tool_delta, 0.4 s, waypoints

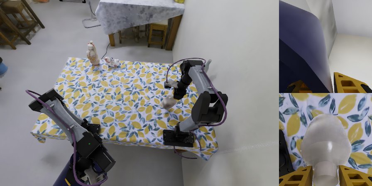R 243 681 389, -22 96 -17, 20 22 96, 28. L -269 642 -52, -58 41 -71, -24 -91 -33, 11. Camera 842, 2 86 51, 100 -2 0

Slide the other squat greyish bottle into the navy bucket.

R636377540545533490472 L500500500500500500489
